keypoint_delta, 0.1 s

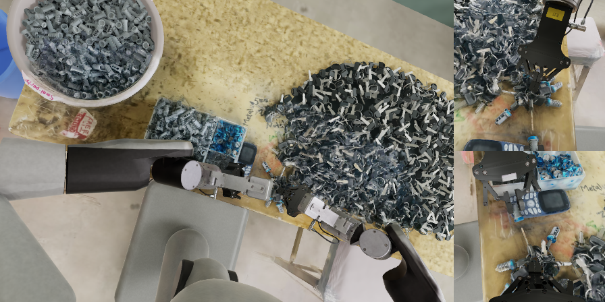R 301 764 -75, -55 73 40, 51 -9 86, 0. L 194 769 -48, 71 69 -13, -18 0 -98, 11. Camera 804, 19 98 4, 98 -19 0

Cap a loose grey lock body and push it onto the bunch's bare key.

R501505497503503498503503498 L510502497500501513496502491
